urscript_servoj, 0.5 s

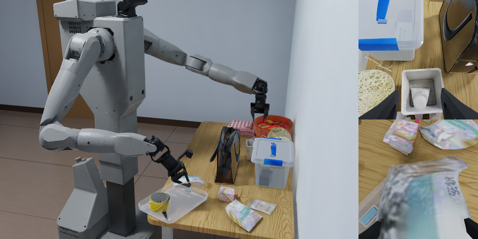R joints 8 -37 13 105 -19 -44 10, 539 -284 107, 64 21 -74, 44 -89 13, 72. L joints 50 47 -56 -57 26 0 71, 703 311 211, 12 -74 -66, -99 -16 0, 48. Torso joints -227. Base. Head 0 57. Camera 1085 -1592 907, -38 86 -34, 91 41 0
servoj([0.1325, -0.6538, 0.2196, 1.8245, -0.3273, -0.7625, 0.1763]) # right
rq_move(52) # right
servoj([0.8669, 0.8171, -0.9785, -0.9935, 0.4545, -0.0062, 1.2410]) # left
rq_move(120) # left
set_torso([-0.227])
set_base([0.000, 0.000, 0.0000])
set_head([0.0001, 0.9943])

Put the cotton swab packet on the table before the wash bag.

servoj([0.1323, -0.6556, 0.2153, 1.8241, -0.3285, -0.7625, 0.1752]) # right
rq_move(168) # right
servoj([0.8667, 0.8213, -0.9785, -1.0043, 0.4545, 0.0007, 1.2435]) # left
rq_move(119) # left
set_base([0.000, 0.000, -0.0002])
